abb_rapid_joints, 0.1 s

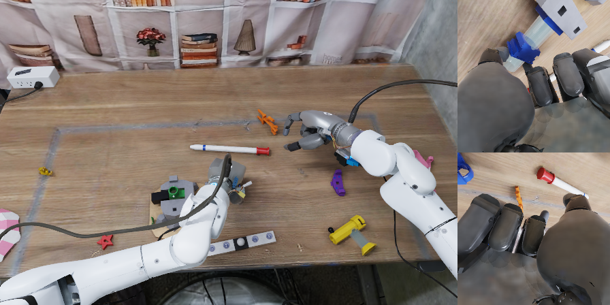R joints -53 -54 -13 -108 -14 -7 26, 574 -206 135, 8 49 -87, -99 16 0, 32, tips -48 -143 233, -47 -184 234, -14 -138 140, 5 -143 133, 21 -150 124. L joints 24 26 77 -108 65 54 -38, 482 -68 31, 3 0 -100, 100 4 3, 22, tips -64 152 219, -64 184 220, -32 150 130, -10 154 129, 2 168 110. Camera 34 -9 875, 57 -4 -82, -7 -100 0
T_ROB_R: MoveAbsJ [-52.5,-53.6,-13.3,-107.8,-13.9,-7.0,26.0], vmax, fine, tool0;
T_ROB_R: g_MoveTo 32.3;
T_ROB_R: Set_thumb [-48.4,-143.0,233.3];
T_ROB_R: Set_index [-47.1,-184.2,233.5];
T_ROB_R: Set_middle [-14.1,-137.9,139.7];
T_ROB_R: Set_ring [5.0,-143.1,133.0];
T_ROB_R: Set_little [20.5,-149.8,123.6];
T_ROB_L: MoveAbsJ [23.8,26.1,77.3,-108.5,64.8,53.9,-37.8], vmax, fine, tool0;
T_ROB_L: g_MoveTo 22.4;
T_ROB_L: Set_thumb [-63.8,152.0,219.3];
T_ROB_L: Set_index [-63.7,183.7,219.6];
T_ROB_L: Set_middle [-32.2,149.7,130.1];
T_ROB_L: Set_ring [-9.6,153.8,128.5];
T_ROB_L: Set_little [2.5,167.8,110.4];

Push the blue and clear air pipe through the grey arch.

T_ROB_R: g_MoveTo 35.0;
T_ROB_R: Set_thumb [-48.1,-143.5,233.2];
T_ROB_R: Set_index [-46.9,-183.6,233.4];
T_ROB_L: MoveAbsJ [23.8,26.6,77.2,-108.9,64.8,54.0,-37.9], vmax, fine, tool0;
T_ROB_L: g_MoveTo 13.5;
T_ROB_L: Set_thumb [-63.9,151.6,219.4];
T_ROB_L: Set_middle [-32.2,149.7,130.0];
